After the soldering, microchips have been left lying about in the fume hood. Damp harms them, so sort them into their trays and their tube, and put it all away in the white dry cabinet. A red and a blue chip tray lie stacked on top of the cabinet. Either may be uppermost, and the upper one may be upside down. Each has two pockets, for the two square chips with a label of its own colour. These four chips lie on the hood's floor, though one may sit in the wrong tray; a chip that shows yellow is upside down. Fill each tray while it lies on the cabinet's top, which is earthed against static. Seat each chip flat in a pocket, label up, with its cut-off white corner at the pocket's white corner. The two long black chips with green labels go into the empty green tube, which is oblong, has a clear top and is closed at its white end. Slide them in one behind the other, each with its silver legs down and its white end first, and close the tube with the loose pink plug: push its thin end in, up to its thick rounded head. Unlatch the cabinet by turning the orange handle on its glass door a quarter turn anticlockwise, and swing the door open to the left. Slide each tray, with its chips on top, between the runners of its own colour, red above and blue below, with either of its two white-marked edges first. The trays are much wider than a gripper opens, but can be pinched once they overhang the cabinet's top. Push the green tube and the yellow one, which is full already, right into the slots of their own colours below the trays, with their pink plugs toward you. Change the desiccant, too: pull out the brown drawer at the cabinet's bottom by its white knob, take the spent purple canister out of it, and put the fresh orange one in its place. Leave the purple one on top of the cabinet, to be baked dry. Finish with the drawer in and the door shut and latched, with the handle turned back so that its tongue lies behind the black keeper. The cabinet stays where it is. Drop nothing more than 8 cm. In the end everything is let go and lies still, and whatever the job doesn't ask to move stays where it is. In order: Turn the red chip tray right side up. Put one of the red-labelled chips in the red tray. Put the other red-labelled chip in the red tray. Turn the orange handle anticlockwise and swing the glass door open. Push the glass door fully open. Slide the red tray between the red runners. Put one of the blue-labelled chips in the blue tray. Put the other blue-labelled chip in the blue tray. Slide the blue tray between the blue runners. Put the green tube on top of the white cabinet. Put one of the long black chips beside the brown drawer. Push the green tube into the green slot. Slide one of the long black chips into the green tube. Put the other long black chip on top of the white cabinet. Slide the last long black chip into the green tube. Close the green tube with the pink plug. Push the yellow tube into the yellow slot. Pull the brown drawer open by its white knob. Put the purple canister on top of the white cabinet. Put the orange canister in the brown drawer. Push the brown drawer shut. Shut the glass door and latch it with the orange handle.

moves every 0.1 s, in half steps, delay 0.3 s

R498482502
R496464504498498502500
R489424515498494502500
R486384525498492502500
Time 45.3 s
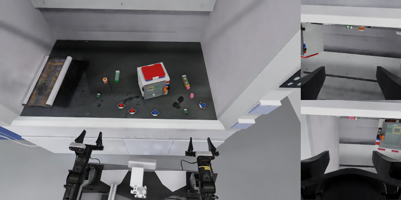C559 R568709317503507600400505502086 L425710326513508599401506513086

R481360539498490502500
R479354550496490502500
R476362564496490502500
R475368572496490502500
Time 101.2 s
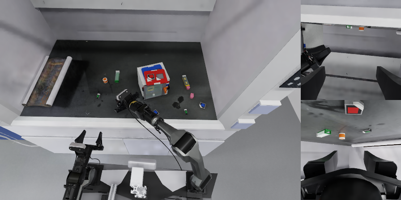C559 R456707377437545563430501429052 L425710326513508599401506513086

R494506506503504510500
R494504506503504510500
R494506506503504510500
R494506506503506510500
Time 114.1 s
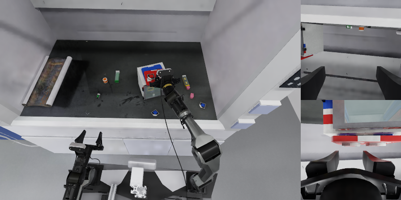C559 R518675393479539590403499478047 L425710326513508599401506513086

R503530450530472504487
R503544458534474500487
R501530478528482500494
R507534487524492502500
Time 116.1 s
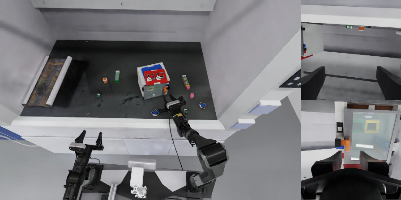C559 R527704380467506594406503467035 L425710326513508599401506513086

R505502508509504507500
R502496506508504505500
R502496506506504506500
R502496504506504506500
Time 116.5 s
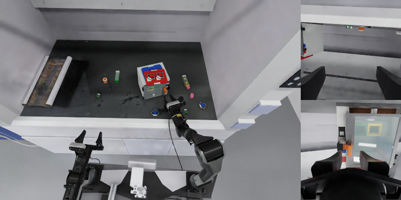C559 R528706381469504595405501469035 L425710326513508599401506513086

R502498504506502506500
R502496504506502504500
R502496502
hold
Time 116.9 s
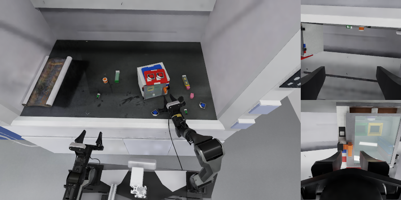C559 R528706382470502596404501470035 L425710326513508599401506513086

hold
hold
hold
hold
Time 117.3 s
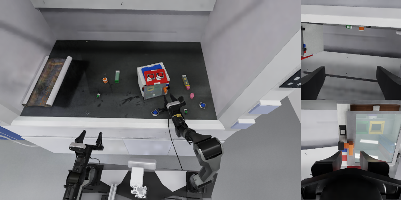C559 R528705382471500596404500471035 L425710326513508599401506513086

R498500506
R497500510
R494498522
R490494533
R492492531
R494494528
R494494524
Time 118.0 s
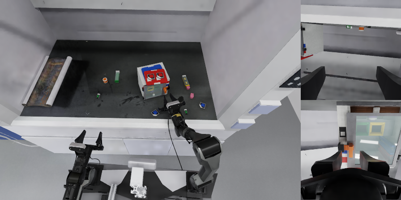C559 R527706384471500596404500471035 L425710326513508599401506513086

R496494524
R497492522
R497492518
R499490518
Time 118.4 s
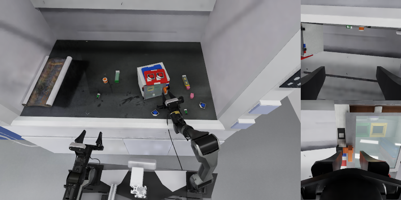C559 R526706388471500596404500471035 L425710326513508599401506513086

R499490520
R499490516
R503490512
R503490508
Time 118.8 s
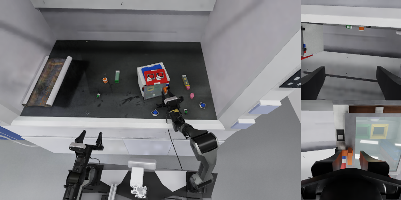C559 R525706390471501596404500471035 L425710326513508599401506513086

R504490506
R504490506
R502488506
R502490504
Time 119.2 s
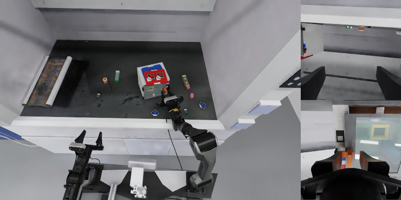C559 R525707391471501596404500471035 L425710326513508599401506513086

R500492502
R500494500
R500494500
R500494500
R500494500
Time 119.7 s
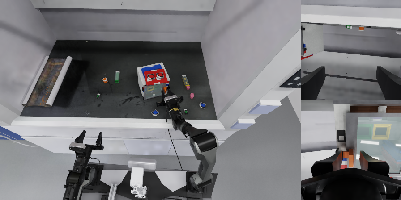C559 R525706392471501596404500471035 L425710326513508599401506513086

R500496498
R500496498
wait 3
R500500500500500500495
R500500500500500500495
R500500500500500500490
R500500500500500500490
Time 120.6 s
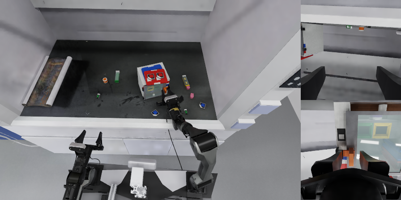C559 R525706392471501596404500471033 L425710326513508599401506513086

R500500500500500500490
R500500500500500500490
R500502500500500500491
R500500500500500500493
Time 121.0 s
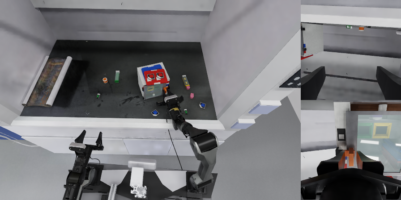C559 R525706392471501596404500471019 L425710326513508599401506513086

R500500500500500500494
R500500500500500500495
R500500500500500500495
R500500500500500500495
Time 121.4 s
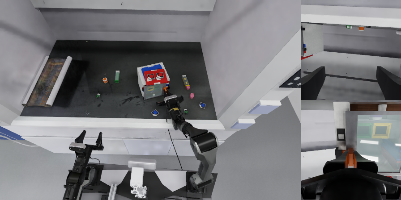C559 R525706392471501596404500471009 L425710326513508599401506513086

R500500500500500500505
hold
hold
hold
R502500500507502480509
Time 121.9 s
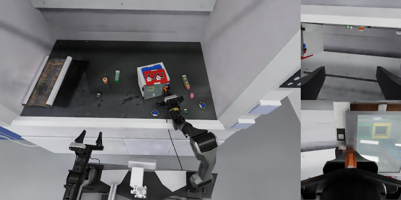C559 R525706392471501596404500471009 L425710326513508599401506513086

R500500500513502457500
R500500500525504418500
R502500500533506392500
R500500500538506375500
R500500500539506369500
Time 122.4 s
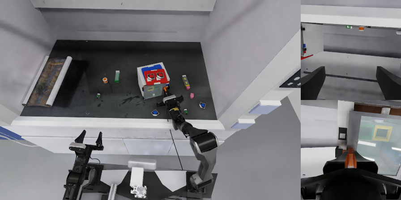C559 R525706392471501596406521472009 L425710326513508599401506513086

R500500500539506369500
R500500500539506367500
R500502500533506390500
R500502500526504410500
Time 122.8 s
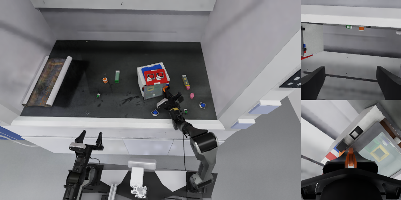C559 R525705392471501596446582483009 L425710326513508599401506513086

R498502500515502449500
R498502500506500476500
R499504488502502494500
R499504478
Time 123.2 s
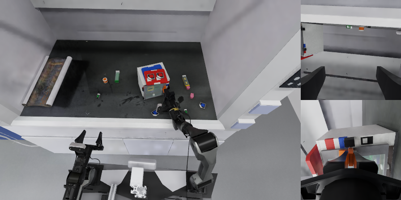C559 R525705392471500596497600499009 L425710326513508599401506513086

R495506452500504500500
R489508429500506502500
R482510417498510500500
R474512412496510500500
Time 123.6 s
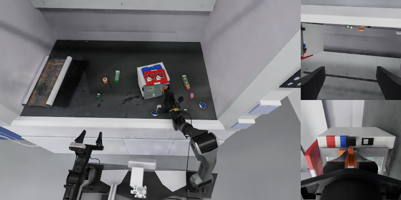C559 R525705389472501596500600499009 L425710326513508599401506513086

R462512414494508498500
R454512417494504498500
R464512444
R454512449496494498500
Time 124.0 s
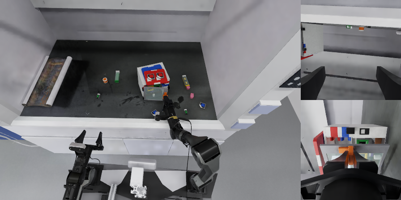C559 R523705376479502598500600498009 L425710326513508599401506513086

R442512444494490498500
R428512439494486498500
R424512445496484498500
R431510457498484498500
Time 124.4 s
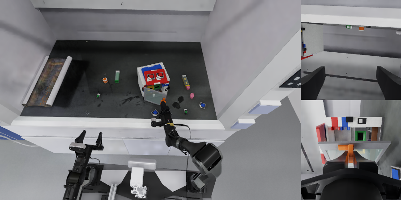C559 R518705367480504598500600496009 L425710326513508599401506513086

R436510466498484496500
R442508474498486496500
R448508479498488498500
R451508483500488498500
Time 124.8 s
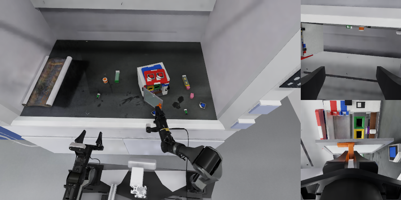C559 R510705360475505597501600495009 L425710326513508599401506513086

R453508485500488498500
R455506487500488498500
R461506491500490498500
R459506491500490498500
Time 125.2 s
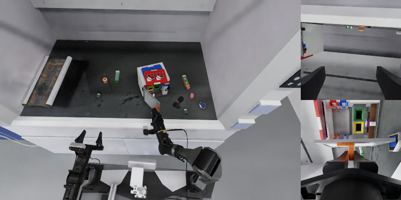C559 R506705358473505596501600494009 L425710326513508599401506513086

R457504491500490498500
R457504491502490498500
R461504493502490498500
R466504494502490498500
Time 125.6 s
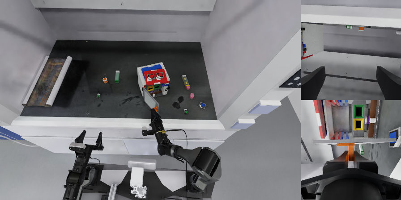C559 R504705357473506596501600494009 L425710326513508599401506513086

R470504496502490498500
R470504496502492498500
R470504496502492498500
R476504498502492498500
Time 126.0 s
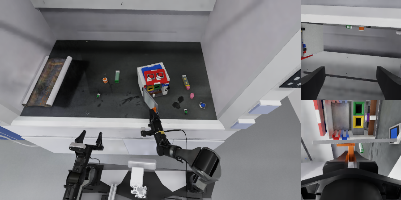C559 R503705356472506596501600494009 L425710326513508599401506513086

R480504499502494498500
R484504499
R488504499
R490504501
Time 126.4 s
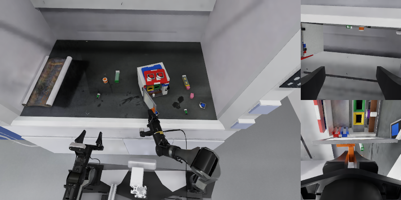C559 R501705356470506595501600494009 L425710326513508599401506513086

R492504501
R494504500
R494504502
R496504502
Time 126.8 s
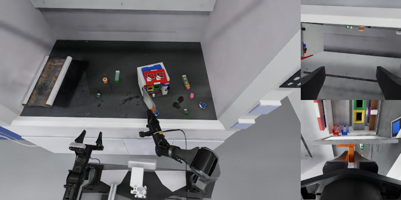C559 R500705355469505595501600495009 L425710326513508599401506513086

R498504502
R498504502
R498504502
hold
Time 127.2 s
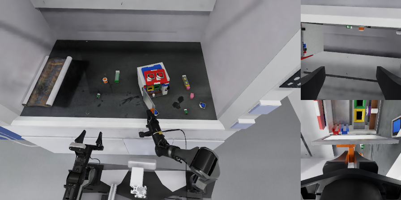C559 R499705355468505595501600495009 L425710326513508599401506513086

R500504502
R502504502
R502504502
R502504502500500500517
R502502504498500500517
R504504502498500500509
R506508502
R506508500
